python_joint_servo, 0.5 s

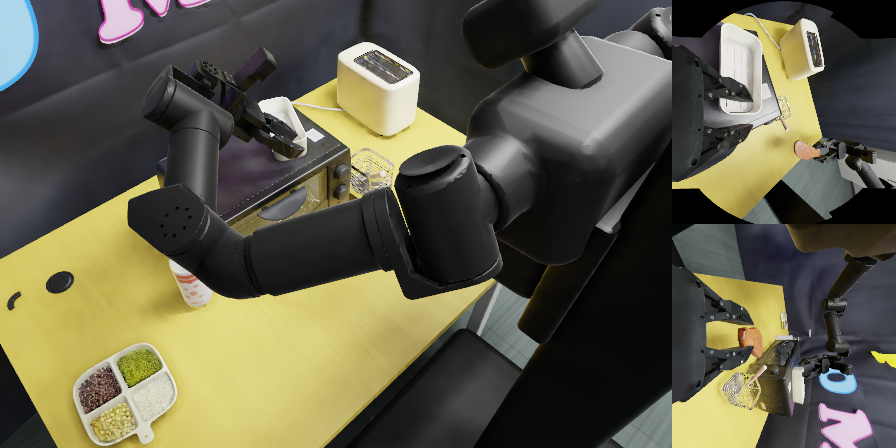R joints 60 -24 -18 -130 -18 -15 59, 192 -140 182, 39 89 -22, 92 -40 -1, 41. L joints 116 137 120 -89 20 15 -84, 456 82 238, -25 -65 -72, -93 38 -2, 44. Camera -193 561 927, 48 -44 -76, -68 -74 0
right.servo_j([1.053, -0.417, -0.318, -2.275, -0.311, -0.265, 1.036])
right.gripper.move(0.041)
left.servo_j([2.027, 2.384, 2.088, -1.556, 0.353, 0.266, -1.458])
left.gripper.move(0.044)

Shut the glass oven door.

right.gripper.move(0.000)
left.servo_j([2.085, 2.124, 2.175, -1.748, 0.640, 0.470, -1.274])
left.gripper.move(0.046)
